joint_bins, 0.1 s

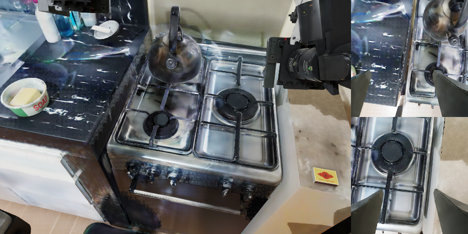R joints 20 77 55 -18 17 14, 363 -224 158, 79 -3 -61, -4 -100 0, 72. L joints -18 90 96 -43 -13 -8, 418 212 294, 81 -2 -59, -4 -100 -2, 87. Camera -80 8 548, 64 3 -77, 3 -100 -1

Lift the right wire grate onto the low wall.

138 148 120 165 144 132 195 121 140 134 147 119 128 255
